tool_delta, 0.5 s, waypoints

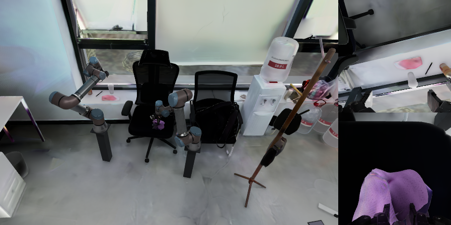R -27 1791 1757, 0 100 1, -6 1 -100, 33. L -636 1343 2002, 7 88 47, -98 -2 18, 87. Camera 1932, 4 68 74, 100 -5 0

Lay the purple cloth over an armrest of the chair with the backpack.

R542457313517485542467
